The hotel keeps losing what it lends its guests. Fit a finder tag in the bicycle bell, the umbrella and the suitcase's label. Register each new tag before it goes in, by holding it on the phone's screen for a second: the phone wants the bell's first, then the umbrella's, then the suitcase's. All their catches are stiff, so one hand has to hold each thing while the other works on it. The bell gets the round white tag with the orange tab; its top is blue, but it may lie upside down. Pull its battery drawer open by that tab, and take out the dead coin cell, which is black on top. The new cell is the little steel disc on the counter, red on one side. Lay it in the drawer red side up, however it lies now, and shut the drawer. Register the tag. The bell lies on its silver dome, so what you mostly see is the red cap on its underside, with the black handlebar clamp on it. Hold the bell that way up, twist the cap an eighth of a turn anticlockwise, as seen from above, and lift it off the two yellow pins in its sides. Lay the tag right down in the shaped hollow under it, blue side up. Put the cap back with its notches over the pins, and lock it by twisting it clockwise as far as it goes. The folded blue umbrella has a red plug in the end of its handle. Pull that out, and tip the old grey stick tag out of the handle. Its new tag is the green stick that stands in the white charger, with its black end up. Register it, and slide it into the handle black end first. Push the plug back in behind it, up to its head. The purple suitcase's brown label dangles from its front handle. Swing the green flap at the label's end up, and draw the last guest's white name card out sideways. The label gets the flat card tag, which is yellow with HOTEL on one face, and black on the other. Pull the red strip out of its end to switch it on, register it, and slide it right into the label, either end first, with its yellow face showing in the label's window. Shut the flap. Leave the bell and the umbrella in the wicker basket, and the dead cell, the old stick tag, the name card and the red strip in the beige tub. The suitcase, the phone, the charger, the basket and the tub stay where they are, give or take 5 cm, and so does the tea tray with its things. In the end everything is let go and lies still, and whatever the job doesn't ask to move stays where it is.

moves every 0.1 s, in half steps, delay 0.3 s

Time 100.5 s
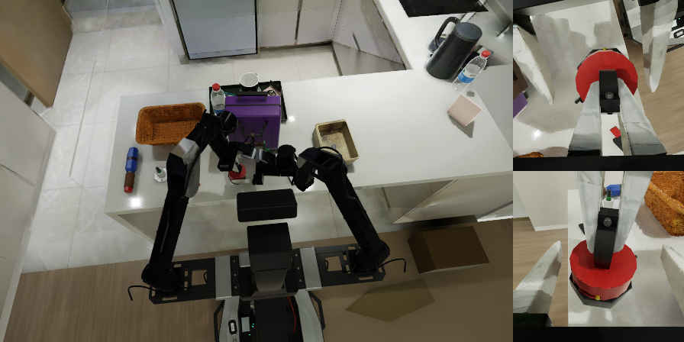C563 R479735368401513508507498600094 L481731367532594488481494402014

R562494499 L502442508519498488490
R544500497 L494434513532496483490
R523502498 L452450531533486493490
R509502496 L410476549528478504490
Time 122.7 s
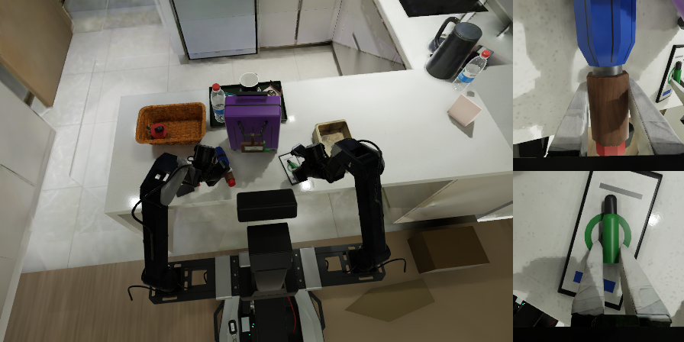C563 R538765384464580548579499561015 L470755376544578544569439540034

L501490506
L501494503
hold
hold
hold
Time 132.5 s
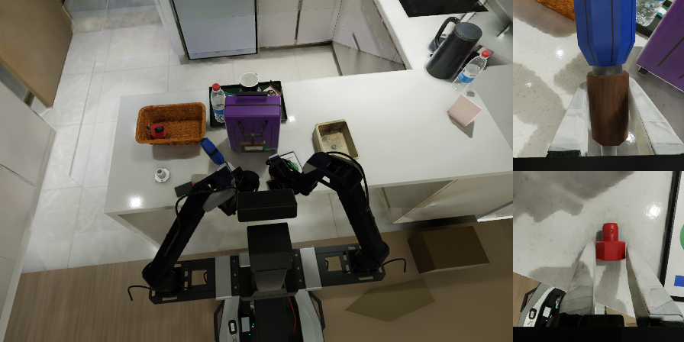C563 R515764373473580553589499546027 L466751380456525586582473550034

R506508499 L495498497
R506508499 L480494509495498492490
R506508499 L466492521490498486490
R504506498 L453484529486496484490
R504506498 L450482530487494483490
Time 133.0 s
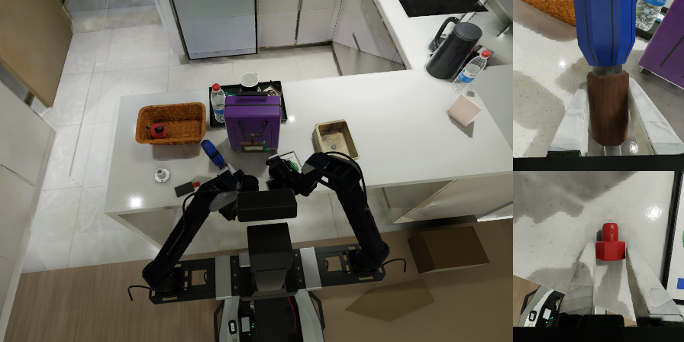C563 R515765373472580554589500546027 L466752380455522587583474549034

R504506498 L463468524482496477490
R504506498 L472454518476498471490
R504506498 L483446513481498474490
R503506499 L486450510488496481490
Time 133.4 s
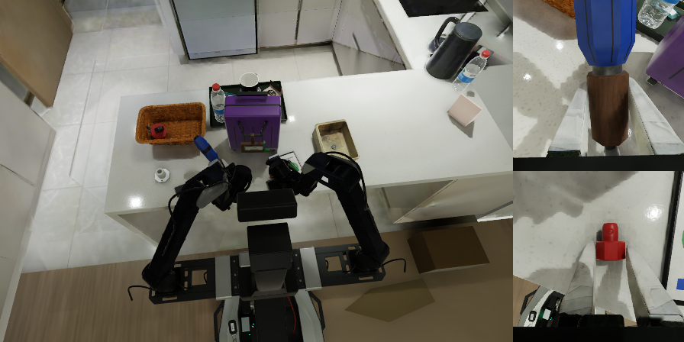C563 R515765373472580554589500546027 L460751384458536584579469553034

R503504499 L492476505494498491490
R503504499 L493492503
R504504498 L494498501
R502504497 L493500500
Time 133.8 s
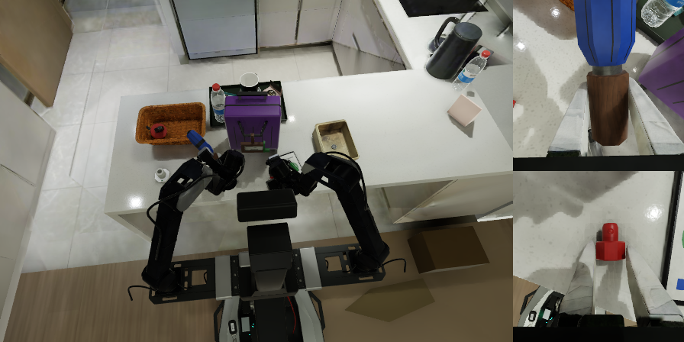C563 R515765373472580554589500546027 L457743386465552578574464557034

R501504498 L493500500
R501504498 L496500500
R501504498 L496500500
R501504498
R501504498
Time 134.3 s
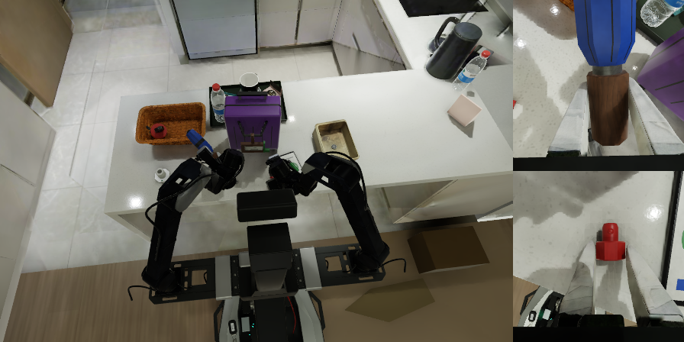C563 R515765373472580554589500546027 L457743386466553578573463557034

R502504497
R502504497
R501504498
R501504498
R502504497498500499519 L492500495498490489490
R501504498498500499519 L486500489498482477490
R501502498498500499516 L474498481495470464490
R490484505504500505500 L466496476495460452490
R494464491504498505500 L457494470492452445490
R499446478 L455494469491450442490
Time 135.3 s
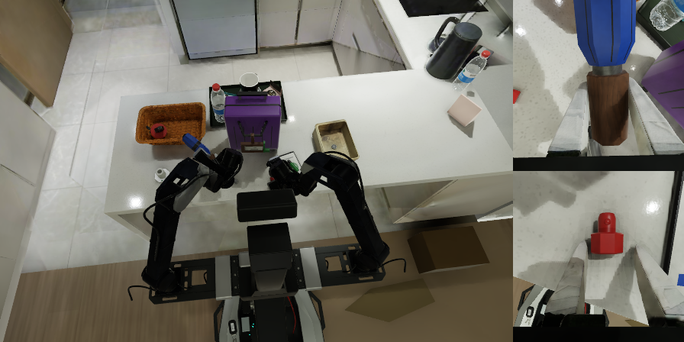C563 R517767372475582552589498546044 L454744384464558573562456565034

R469436471507486507500 L454494468491450442490
R435440468511476509500 L454496468491450442490
R392460472513462513495 L452498467491450442490
R365474478514454516495 L450498466491450442490
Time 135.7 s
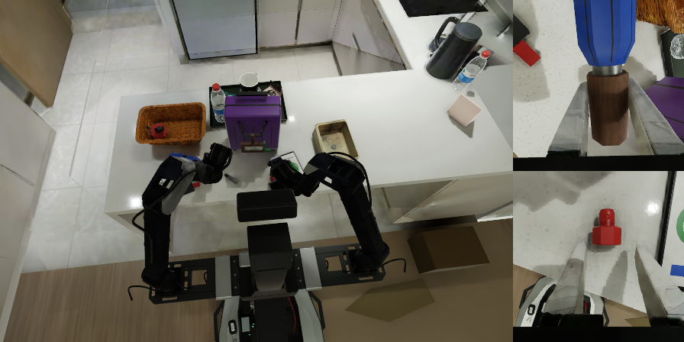C563 R517762370473581552588499547045 L447744378469575558516443581034

R367482486514458516500 L455500467492456450490
R380486488510464514500 L460500470493460455490
R417488497508476510500 L473502476494474468490
R444490502506488509500 L480502483496484481490
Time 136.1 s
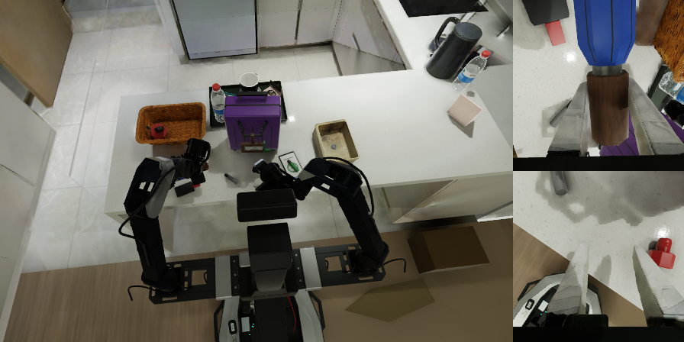C563 R499757364456575549573499568041 L439743373484587547464451580034

R470496510503496507500 L493502493496492491490
R480502516 L499502497
R487498513
R492494509
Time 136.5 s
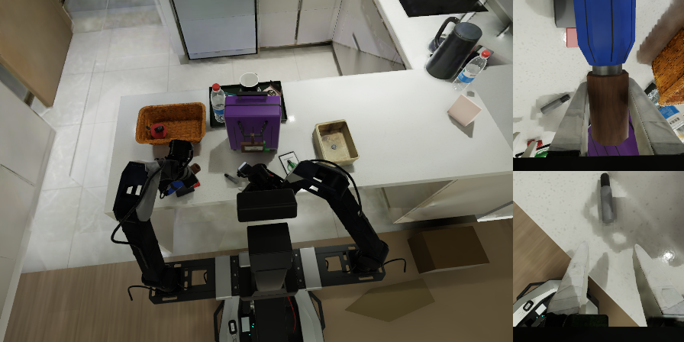C563 R485757363446572544563499578041 L434743369494591542443463573034

R492490505
R492488505
R492488505
R493488503
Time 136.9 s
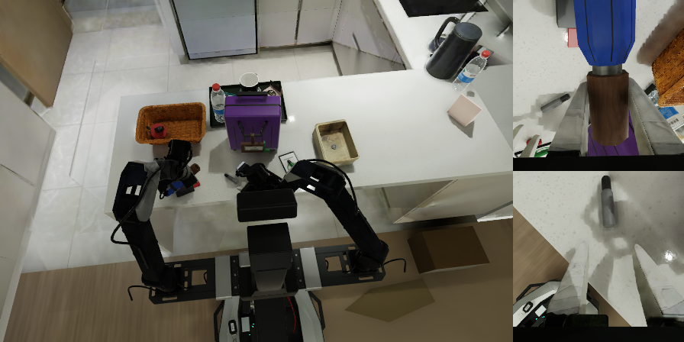C563 R484758364446572544562500578041 L434743368495591541442464573034

R495490504
R497494501
R497496501
hold
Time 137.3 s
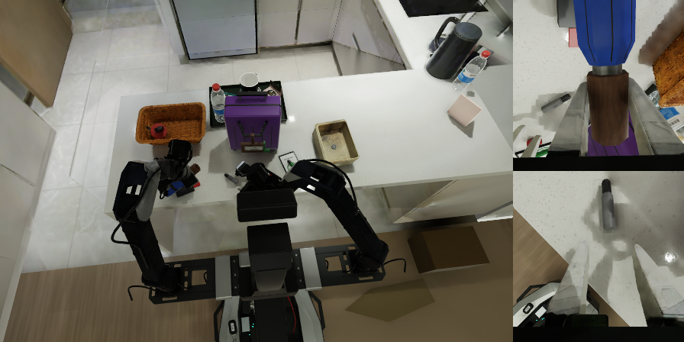C563 R483758364445571544562500578041 L434743368495591541442464573034

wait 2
R488506511500496500500
R475514524501492498500
R470524533501494498500
R473530528498496499500
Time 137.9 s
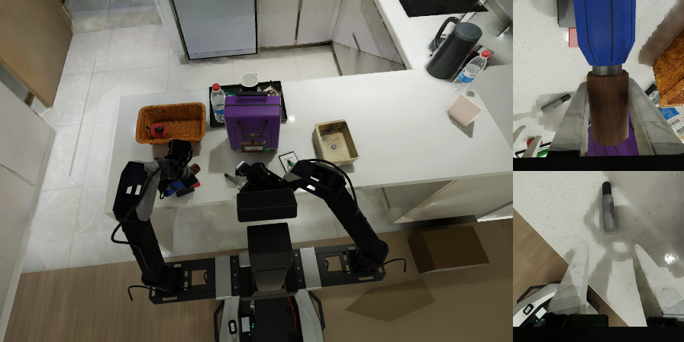C563 R482757365444570544562500579041 L434743368495591541442464573034

R481524519498496499500
R486520515
R488520511
R489520510
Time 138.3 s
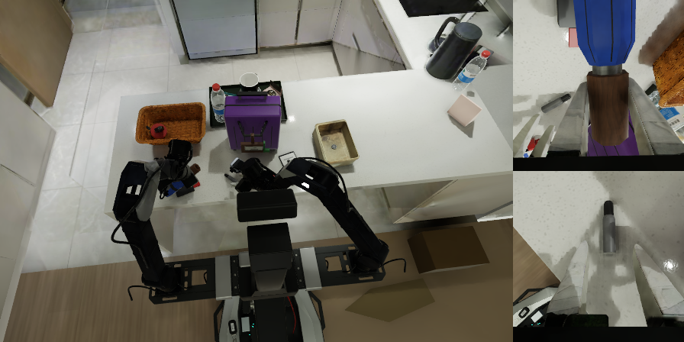C563 R477760370442570542558500581041 L434743368495591541442464573034

R491520506
R492518505
R494516506
R494518506
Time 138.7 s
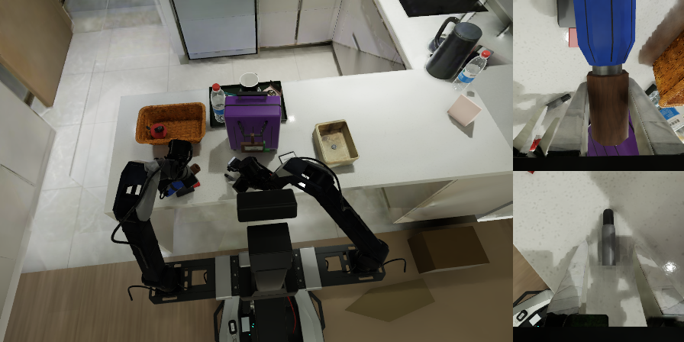C563 R474763372442570542558500582041 L434743368495591541442464573034

R495516504
R499512502499500497460
R502508501498500499460
R502506501498500499474
